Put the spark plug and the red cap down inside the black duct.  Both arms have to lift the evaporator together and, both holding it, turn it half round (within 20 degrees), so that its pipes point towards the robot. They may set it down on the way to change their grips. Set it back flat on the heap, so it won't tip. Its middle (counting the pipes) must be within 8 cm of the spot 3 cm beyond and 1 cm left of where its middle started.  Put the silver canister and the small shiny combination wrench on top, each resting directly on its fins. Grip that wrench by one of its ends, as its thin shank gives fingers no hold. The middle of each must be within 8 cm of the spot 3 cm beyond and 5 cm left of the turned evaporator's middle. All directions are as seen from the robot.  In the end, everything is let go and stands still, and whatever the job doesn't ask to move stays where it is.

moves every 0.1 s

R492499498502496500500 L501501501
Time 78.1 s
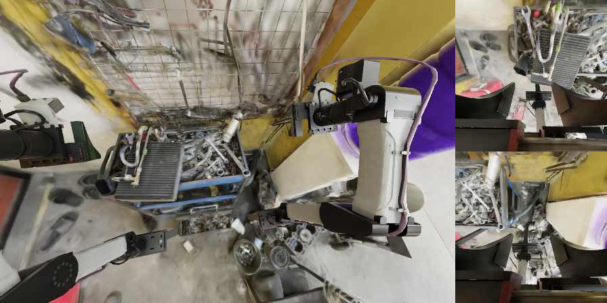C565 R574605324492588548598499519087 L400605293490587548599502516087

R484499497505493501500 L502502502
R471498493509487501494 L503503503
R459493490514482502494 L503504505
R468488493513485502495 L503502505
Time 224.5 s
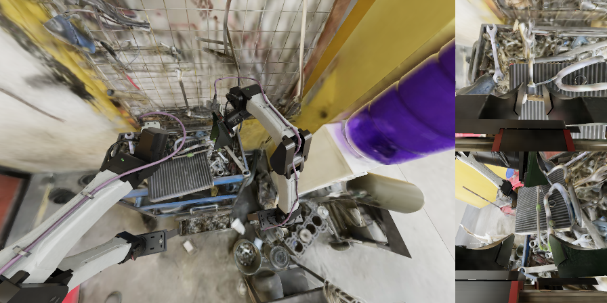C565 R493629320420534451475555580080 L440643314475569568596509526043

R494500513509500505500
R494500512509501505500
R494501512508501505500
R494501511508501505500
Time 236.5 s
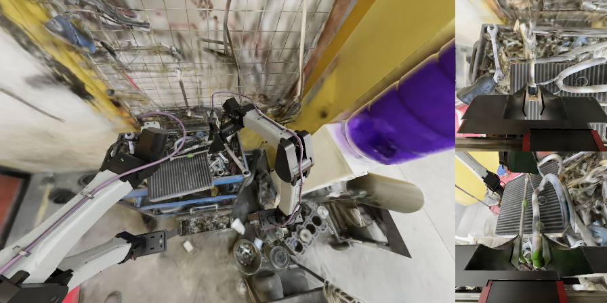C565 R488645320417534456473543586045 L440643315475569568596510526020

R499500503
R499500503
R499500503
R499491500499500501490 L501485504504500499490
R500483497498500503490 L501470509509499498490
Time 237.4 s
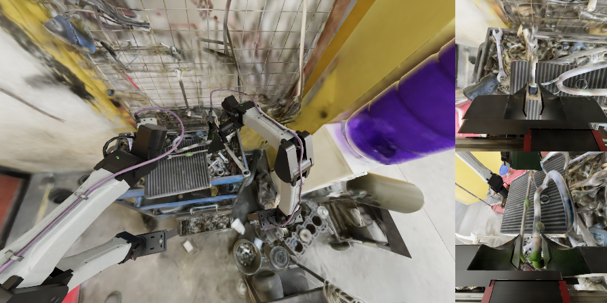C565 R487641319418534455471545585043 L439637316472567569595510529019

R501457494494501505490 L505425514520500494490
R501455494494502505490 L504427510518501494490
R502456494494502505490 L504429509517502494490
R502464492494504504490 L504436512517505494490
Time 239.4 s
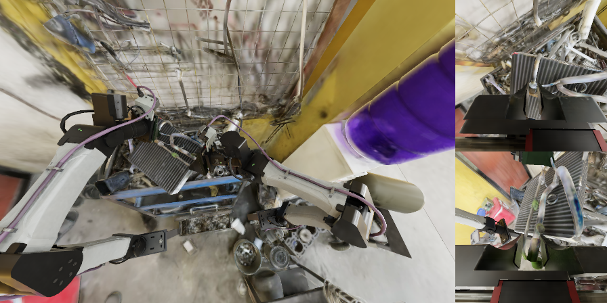C565 R474630297408535517533547582036 L439628332527569568591506458018

R479461507504536516464 L512445525523535504490
R480463509505537516466 L511447523523534503490
R480464510505537515467 L511451520522534503490
R479465510505536515468 L510455518522534503490
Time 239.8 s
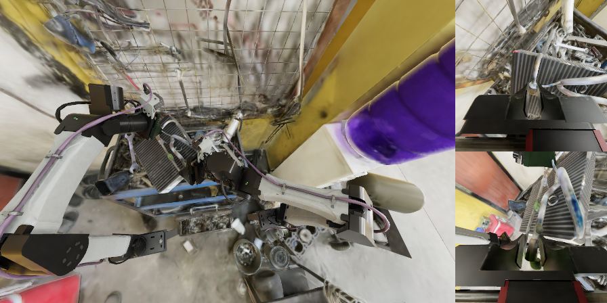C565 R467627290414532539551550570031 L443626333545568558577505436018

R477467511504536513490 L508458517521534503490
R476470511504536512470 L507461516521534503490
R477476510503536510471 L509465513520534502490
R480480509503536508473 L512469509519534501490
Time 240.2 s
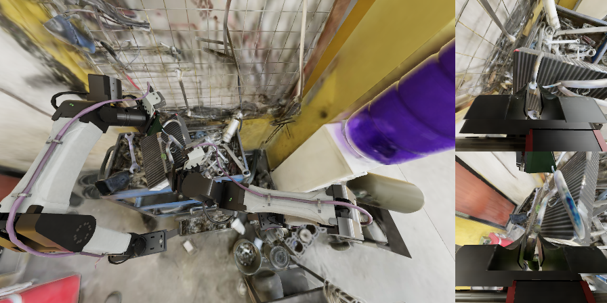C565 R457624287426529561565554554026 L445625335557568546559506419018

R482485507502536505474 L513472504518534500490
R482487505501535505474 L512473501517534500490
R486487506501534505474 L514473499517533498490
R490489507502533504490 L515474498516532496490
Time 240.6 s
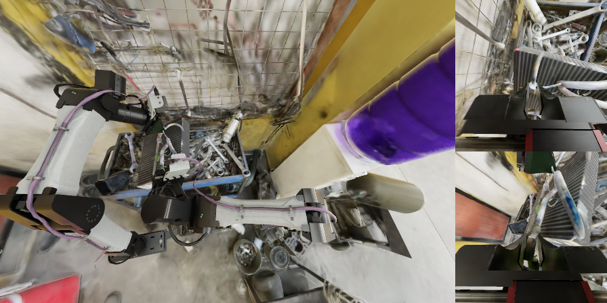C565 R447623284443530576576555535026 L447626333564570531538506408018

R496491508503530503490 L515474498516529495490
R501493510503527502490 L515474499516526494490
R509494512504521501490 L514474501516521493490
R514495513505518500490 L513473503517517492490
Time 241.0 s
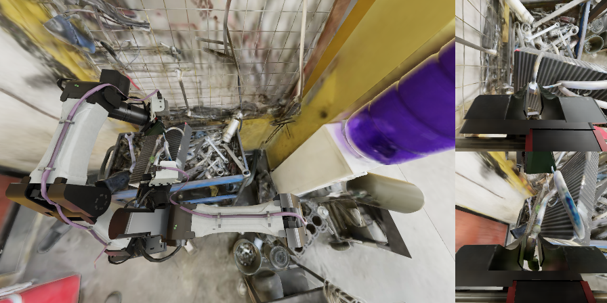C565 R442623282454532583579557522026 L448626331567571520524505403018

R518498514506515499490 L511475505516514492490
R517499514507513498490 L509476506516512491490
R518510515507511496490 L507486508514510492490
R518521515508510493490 L506497509512509492490
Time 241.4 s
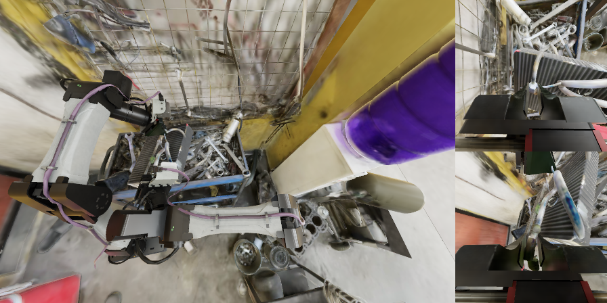C565 R441623282456532584578559518026 L450627330569570517519506402018

R519534514508510491490 L505511509510508493490
R519544513508508488490 L502520509509507495490
R518546514508506485490 L498522512508505497490
R518550515507504481490 L495527514507505500490
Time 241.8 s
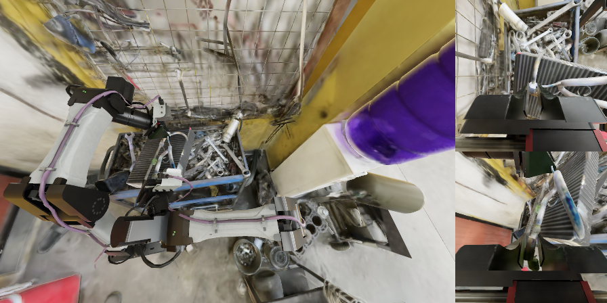C565 R442625281459528587575564515026 L452629329574566516516506401018

R518553516506503479490 L492531515506504501490
R518555516506502476490 L490534514505503503490
R518557515506501474490 L489536514504503504490
R518558515506500472490 L488536514504503505490
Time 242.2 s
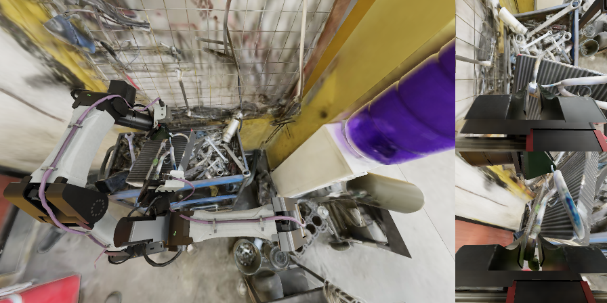C565 R442627281460527588573567513026 L454631329576563516515506401018

R518558515506500471490 L487536514503502506490
R518560514506499470490 L486537513503502506490
R518562514506499469490 L485539513502502507490
R519564514507498468490 L484541512502502508490
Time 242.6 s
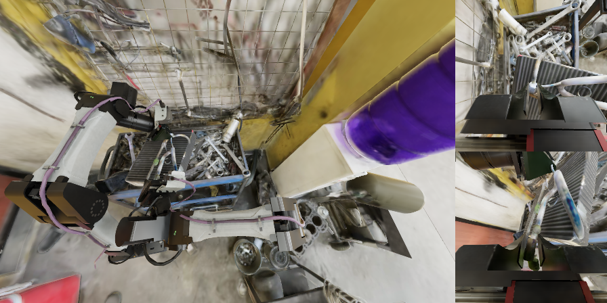C565 R442628281461526588572568512027 L454632329577561515515506401017

R519564513506498468490 L483542512501501508490
R519562513506498468490 L483540511501501508490
R519560512506497467490 L482538511500501509490
R519560512506497467490 L482538511500501509490
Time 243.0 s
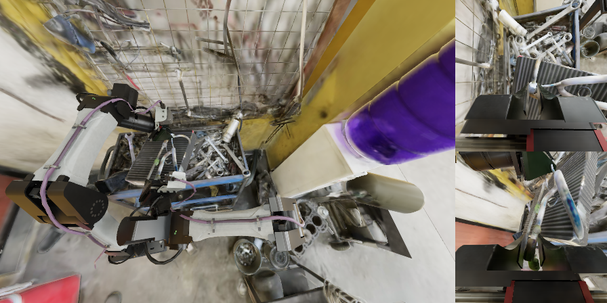C565 R442629282461526588572569512027 L455633329578561515514507401017

R519560512506497467490 L482537511500501509490
R519559512506497467490 L482537511500500509490
R519559512506497467490 L482537511500500509490
R519559512506497467490 L482537511500500509490
R519559512506497467490 L482537511500500509490
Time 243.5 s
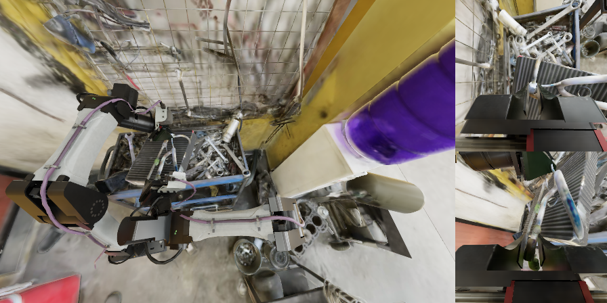C565 R442629282461525588571569512027 L455633329578561515514507401017

R519559512506497467490 L482537510500500509490
R519559511506497468490 L483537510501500510490
R520559510506498470490 L484537509501500510490
R520558509505498472490 L486537508502500511490
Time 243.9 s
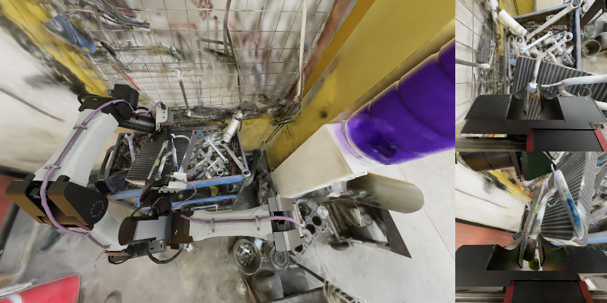C565 R443630282461525589571570512028 L455634329578561516514508401017

R520557508505498474490 L487535506502500512490
R520555506505498476490 L488533505503499513490
R520552505505498479490 L489531504504499513490
R520549503505498481490 L490528503504498513490
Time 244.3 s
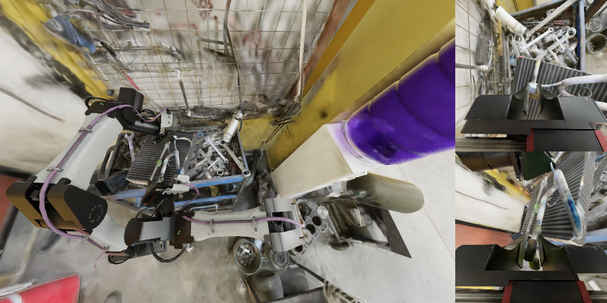C565 R443634282462524589569572511029 L457637329576563516511512401017

R519543502505498485490 L492524501504498513490
R519539502505498487490 L493521501504497512490
R518535501504498489490 L494518500505497511490
R517531500504499491490 L495515500505496510490
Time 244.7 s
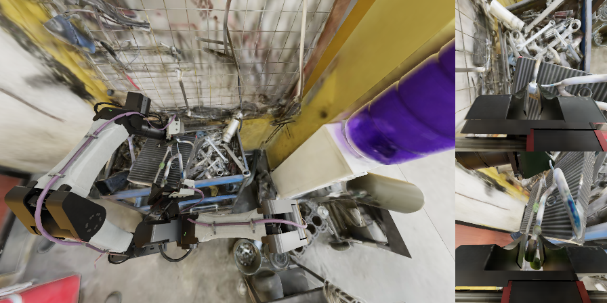C565 R446639280461521590564576510030 L459641327570569519509518402017

R515527499504499493490 L496511499506496510490
R515524499504499496490 L497509499505496509490
R514523498503500498490 L497509498505496509490
R514521498503501499490 L499508498505497508490
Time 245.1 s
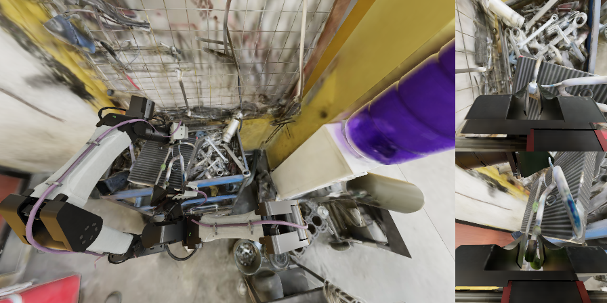C565 R446641279459518589559580512029 L460642326565572524509524403017

R514518500503501498490 L498507498503497507490
R514518500502502499490 L498507498503498506490
R515518499502502500490 L501507496503498506490
R515518498502503500490 L502507495503499506490
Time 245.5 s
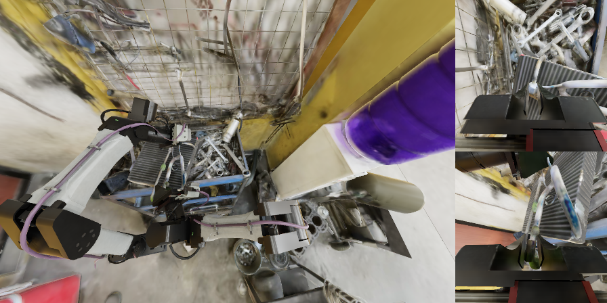C565 R447641279458515590554583511024 L460642326560575528510528404018

R514518497502502501476 L503507495503500505490
R513518497502502499478 L504507494501500503490
R513518497502502499478 L504507494
R513518497502502498478 L504507494
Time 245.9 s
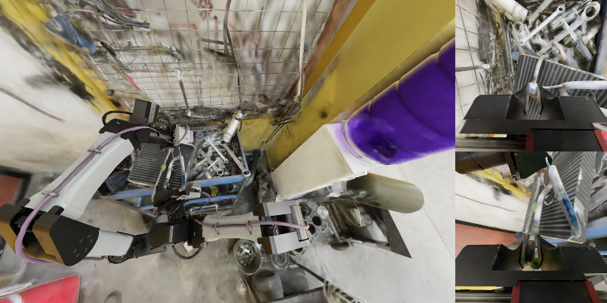C565 R447641279458514590552585511023 L460642326557576531510531405018

R513518497502502497490 L504507494
R513518497502502497490 L504507494
R513518497502502496490 L504507494
R513518497502502496490 L504507494
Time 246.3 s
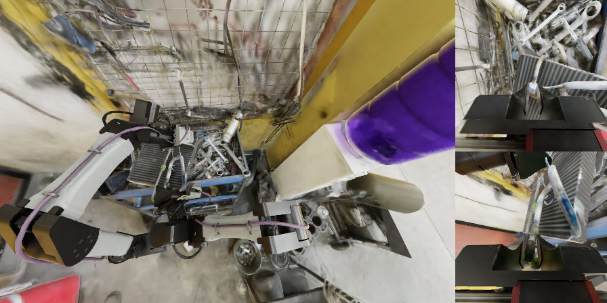C565 R447641279458513590551585511023 L460642326557576531510531405018

R513518497502502496490 L504507494
R513519497502502496490 L504507494
R513519497502502496490 L504507494
R510514498502502497490 L502502498501501500514
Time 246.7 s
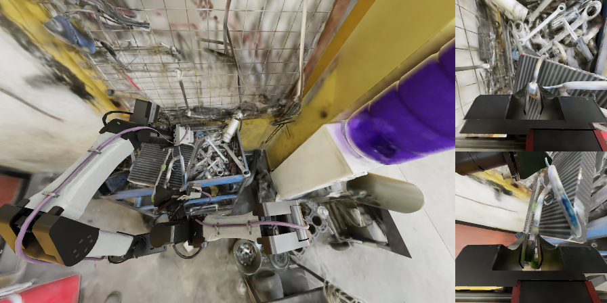C565 R447641279458513590550586511023 L460642326557576531510531405018

R508510498501502498490 L500497501502500500513
R506506499501501499490 L501497501502500500525
R504502499 L498497501502500499514
R504502499 L493489498502500499508
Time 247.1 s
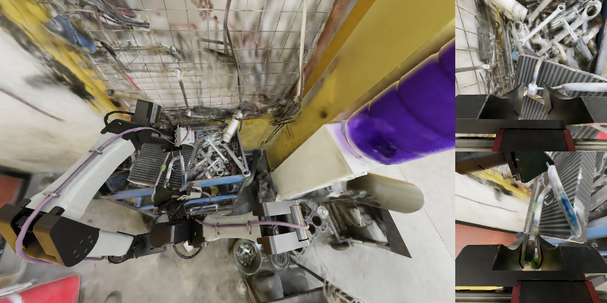C565 R447641279458513590550586511023 L461642326556577531509531405043

R504502499 L487480495
R505503499 L482472491501500498500
R505502499 L478463487501499498500
R505503499 L480462485497497494500
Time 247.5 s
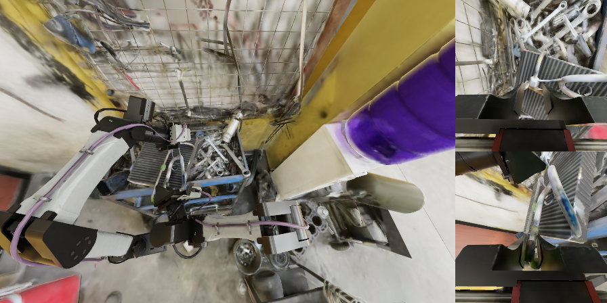C565 R447641279457513590550586511023 L456637326555577533512531406043

R504503499 L485466482493495491500
R504502499 L491473481488492487500
R505502499 L494478479483489484500
R505502499 L496479479481488481500
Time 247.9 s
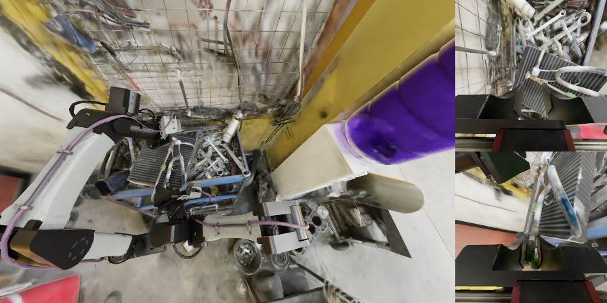C565 R447641279457513590550586511023 L452629324558575533524524406043

R505503499 L497480480480487480500
R505503499 L498483480479486480500
R505503499 L499486481477486479500
R504502499 L500489483477486479500
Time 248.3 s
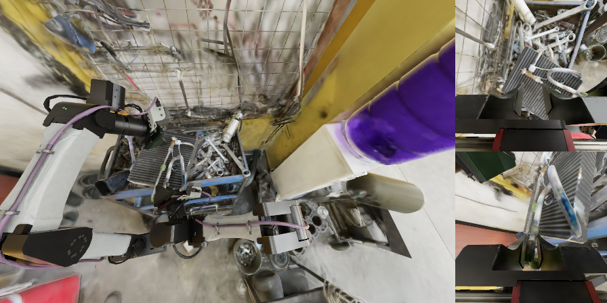C565 R447641279457513590550586511023 L450622321563570533540506409043

R505503499 L499490485477486479500
R505503499 L499493486477486479500
R504502499 L499493488477486479500
R504502499 L499495490478486478500
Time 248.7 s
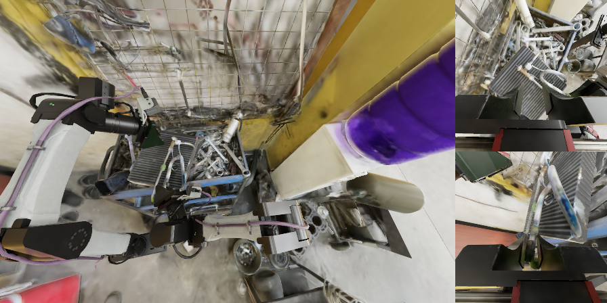C565 R447641279457513590550586511023 L448620319568566532554484417043

R505503499 L498496492478486478500
R504503499 L498498494478486478500
R504503499 L498501495478486478500
R505503499 L498505497478486477500
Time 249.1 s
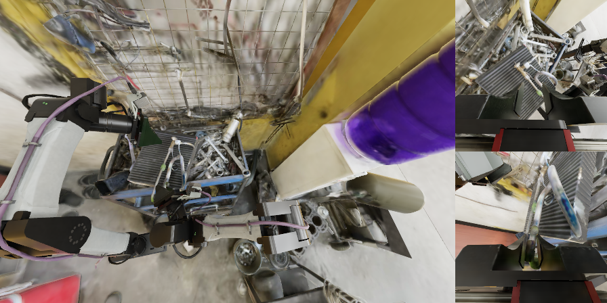C565 R447641279457513590550586511023 L446620319572561533561466429043

R505502499 L498509498478486477500
R504503499 L497513502479486477500
R505503499 L496514506480485478500
R504503499 L495515509481485478500
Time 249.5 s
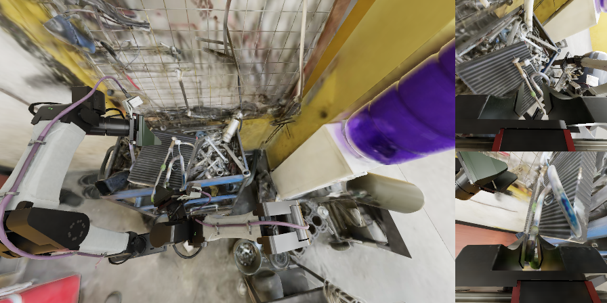C565 R447641279457513590550586511023 L444624319576556533564441451043

R504503499 L495516511482485478500
R504502499 L494517513483485478500
R504502499 L494517513483485478500
R504503499 L493517514484485478500
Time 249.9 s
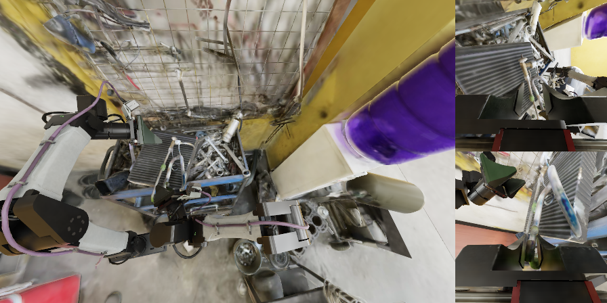C565 R447641279457513590550586511023 L442630322578551537562427471043

R505502499 L492516514484485478500
R505503499 L495516515486486479500
R504503499 L498514514488489481500
R504502499 L501509511492492484500
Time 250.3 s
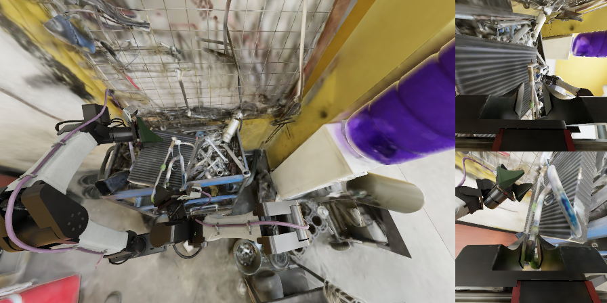C565 R447641279457513590550586511023 L441637326578545542552415494043

R504503499 L503505510495495488500
R505503499 L505503507498498490500
R505503499 L507503505499500492500
R504503499 L508505503499501493500
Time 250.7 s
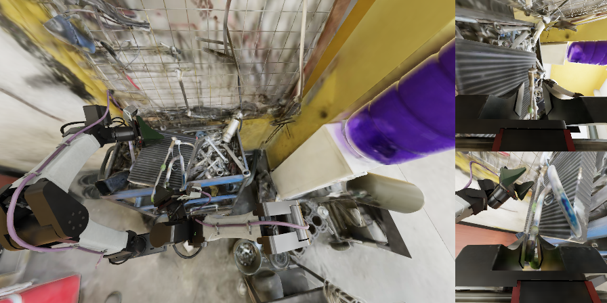C565 R447641279457513590550586511023 L441638329578543546549413499043

R504503499 L510506502498502493500
R504502499 L510507502498502494500
R505503499 L508508501498502494500
R504502499 L505507499499501495500
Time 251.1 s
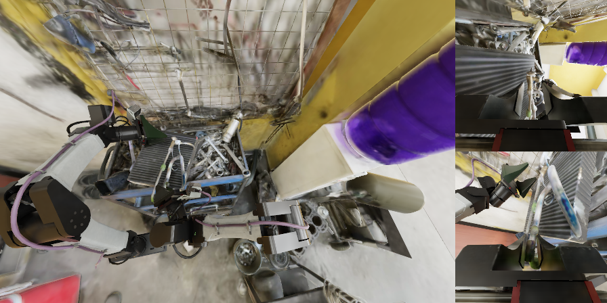C565 R447641279457513590550586511023 L443638330579542546547412499043

R504502499 L503506498499501495500
R505502499 L502505497499502495500
R505503499 L501503497499502496500
R504503499 L501503497499502496500
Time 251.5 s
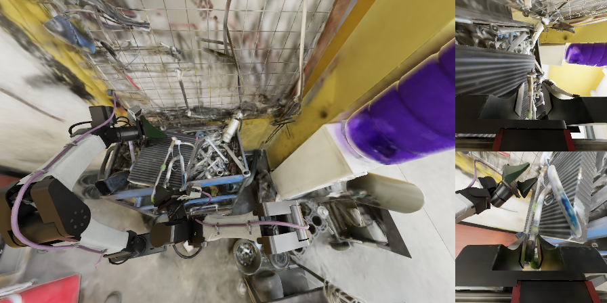C565 R447641279457513590550586511023 L444639331578542546547412500043

R504503499 L502504496499502496500
R504503499 L501503496499502496500
R504502499 L501504496500502496500
R504502499 L501504496500502496500
R504503499 L502504496499503496500
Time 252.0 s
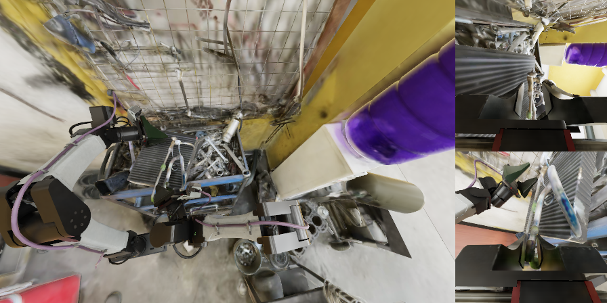C565 R447641279457513590550586511023 L444639331578541546547412500043

R504502499 L502503496499503496500
R504503499 L501503496499502496500
R504503499 L501502496499502496500
R504503499 L501502496499502496500
R504503499 L501502496499503496500
R504502499 L501503496499503496500
R505503499 L501503496499503496500
R504503499 L501502496499502496500
R504503499 L501502496499502496500
R504502499 L501502496499502496500
R504502499 L501502496499503496500
R504502499 L501502496499503496500
R504503499 L502502496499502496500
R505503499 L502502496499502496500
R504503499 L501501496500502496500
R504503499 L501502496500502496500
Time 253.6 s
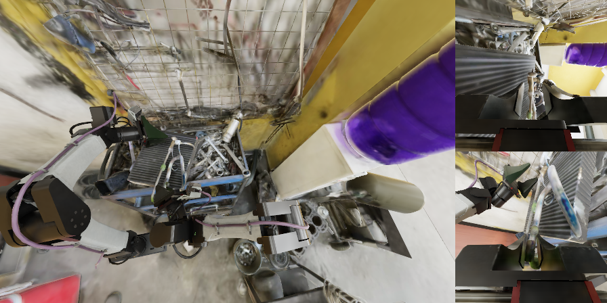C565 R447641279457513590550586511023 L444640331579541546547412500043

R504503499 L506503498500503496500
R504502499 L510505500500503496500
R504503499 L514507501500503496500
R504503499 L515509502499503497500
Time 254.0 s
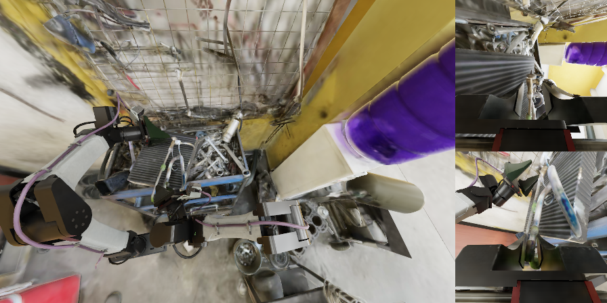C565 R447641279457513590550586511023 L446640331579541545546411499043

R504502499 L514511503499502497500
R504503499 L513511504
R504502499 L508510503
R504502499 L507510504
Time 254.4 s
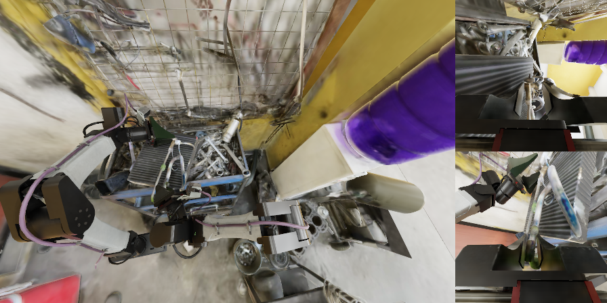C565 R447641279457513590550586511023 L451641332581539544544410498043

R504503499 L506510504
R504502499 L506511504
R504502499 L507511504
R504502499 L507511504
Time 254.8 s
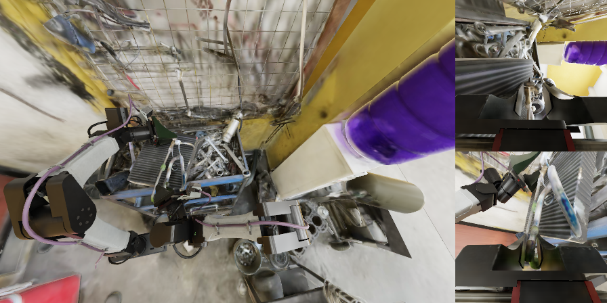C565 R447641279457513590550586511023 L453642333581539544544410498043

R504502499 L507511504
R504502499 L506511503
R504503499 L503509502
R504503499 L500508502
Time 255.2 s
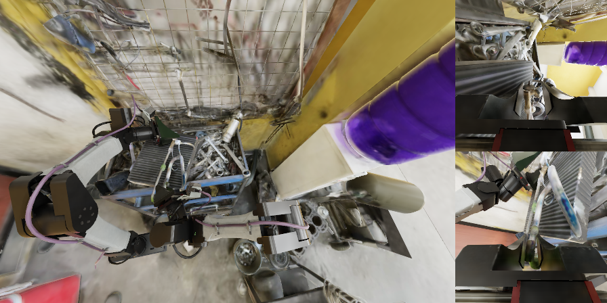C565 R447641279457513590550586511023 L455643334581539544544410498043

R504502499 L499508501
R504503499 L499508501
R504503499 L499508501
R504502499 L499508501
R504503499 L499508500
R504502499 L499508500
R504502499 L499508500
R504502499 L499508500
R504502499 L499508500
R504502499 L499508500
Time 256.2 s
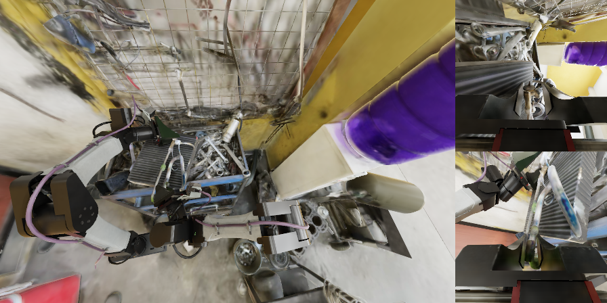C565 R447641279457513590550586511023 L455644334581539544544410498043

R504503499 L499507500
R504503499 L499505500
R504502499
R504502499
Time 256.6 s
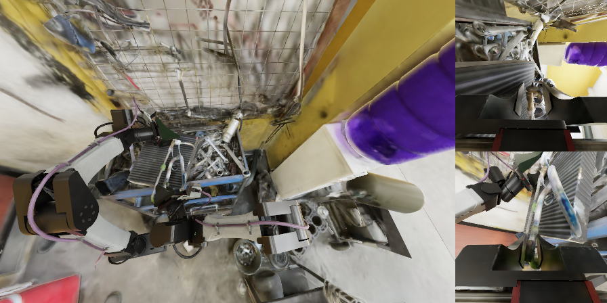C565 R447641279457513590550586511023 L455645334581539544544410499043

R504502499
R504503499 L499500500500501500460
R504502499 L499500500500501500460
R504502499 L500500500499501500476
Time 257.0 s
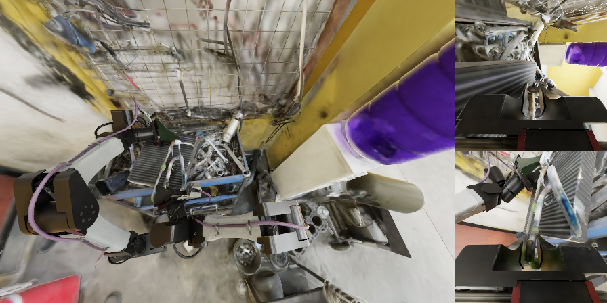C565 R447641279458513590550586511022 L455646334581540544544410499024

R504502499 L500498499499501499477
R504502499 L500498499499501499477
R504502499 L500498499499501499477
R504502499
R504502499
R504502499
R504502499
R504503499 L501498499
R504503499 L501498499
R504502499 L500498499
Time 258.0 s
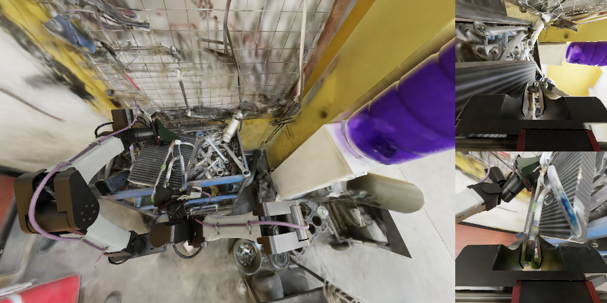C565 R447641279458513590550586511022 L455646334581540543544410499024

R504502499
R504503499
R504503499 L501498499
R504503499 L501498499
R504502499 L501498499
R504502499
R504502499
R504502499
R504503499
R504502499
R504503499
R504502499
R504502499
R504502499
R504503499
R504502499
R504503499
R501490500501501503490 L500488501503500499490
R499478501500501506490 L501478503505501499490
R498462501500501510490 L502463503508502498490
R498447501499501514490 L503447503512503497490
